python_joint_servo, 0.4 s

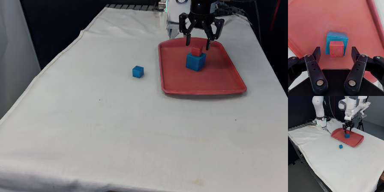R joints 45 7 -35 -147 9 153 24, 442 67 87, 0 0 -100, -38 -93 0, 67. Camera 1215 9 447, -79 -13 -60, -15 99 -2
arm.servo_j([0.785, 0.128, -0.608, -2.574, 0.159, 2.675, 0.414])
arm.gripper.move(0.067)

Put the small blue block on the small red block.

arm.servo_j([0.732, 0.094, -0.674, -2.530, 0.108, 2.599, 0.343])
arm.gripper.move(0.066)
